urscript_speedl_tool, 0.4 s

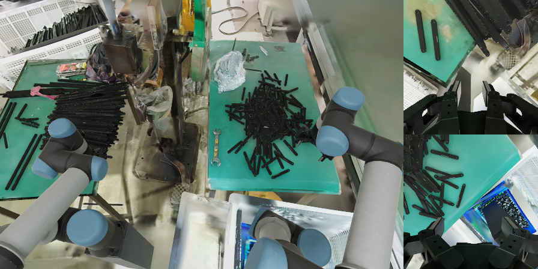R 410 787 432, 0 100 -3, 69 -2 -73, 85. L -467 965 455, 0 100 -1, 78 1 62, 33. Camera 1101, 1 84 54, 100 -1 0

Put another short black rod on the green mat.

speedl(in_tool([0.000, 0.000, 0.000, 0.00, 0.00, 0.00]), a=5) # right
rq_move(0) # right
speedl(in_tool([-0.129, 0.238, -0.010, 0.00, 0.01, 0.13]), a=5) # left
rq_move(156) # left
